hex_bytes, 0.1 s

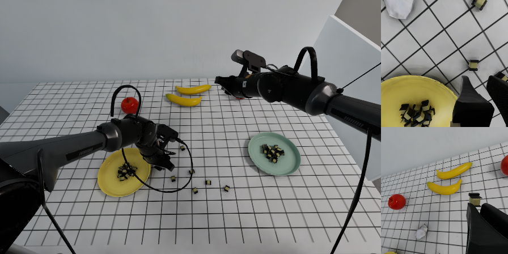R 107 358 458, -33 57 75, 90 43 8, 12. L -116 537 274, 9 99 12, 80 0 -60, 29. Camera 583, -2 78 63, 100 3 0

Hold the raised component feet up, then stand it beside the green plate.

6E08F88BE6E369F826FFF800800800800800800B2A
